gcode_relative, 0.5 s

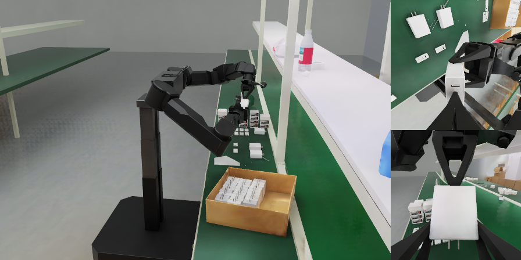R 499 120 227, 24 97 8, 97 -24 -1, 53. L 509 161 280, -15 -60 -79, -19 -77 61, 0. Base. Camera 527 -1834 807, -14 93 -34, 99 15 0

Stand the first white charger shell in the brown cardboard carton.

T1 G91 G1 X-0.1 Y0.2 Z-0.4 A-0.1 B0.0 C0.2 S12.4
T2 G91 G1 X-6.9 Y14.8 Z13.0 A0.9 B0.6 C-0.5 S0.0
